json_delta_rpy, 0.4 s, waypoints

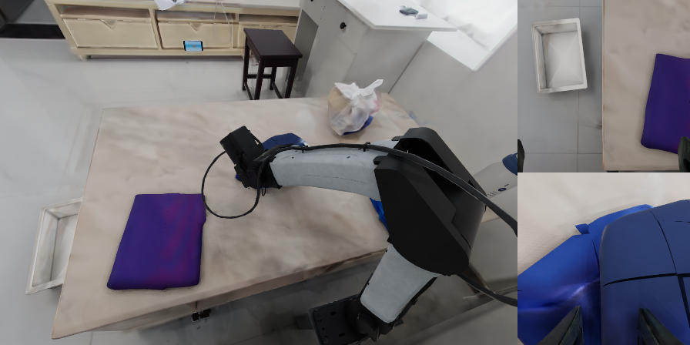R 419 -156 509, 64 -28 -72, 10 -89 44, 35. L 275 336 756, 47 0 -88, 2 -100 1, 98. Camera 55 -1 1011, 54 -24 -80, -25 -96 12

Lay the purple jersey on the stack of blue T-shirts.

{"right": {"position": {"x": -28.7, "y": 27.1, "z": 55.5}, "rotation": {"roll": 6.5, "pitch": 1.4, "yaw": -1.6}, "grip": 0.41}, "left": {"position": {"x": 0.0, "y": 0.1, "z": 0.1}, "rotation": {"roll": 0.0, "pitch": -0.1, "yaw": 0.0}}}
